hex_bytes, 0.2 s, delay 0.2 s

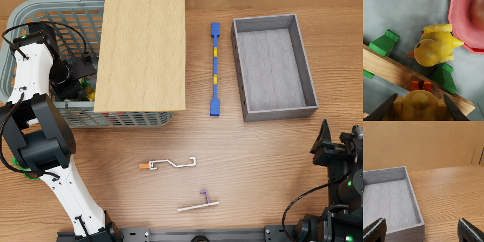R 333 669 222, 20 18 96, 98 0 -20, 63. L -350 820 391, -1 100 1, 54 1 -84, 36. Camera 895, -3 94 34, 100 4 0

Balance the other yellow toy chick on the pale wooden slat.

80080080080080080051F80C8037F48097FA813FFF
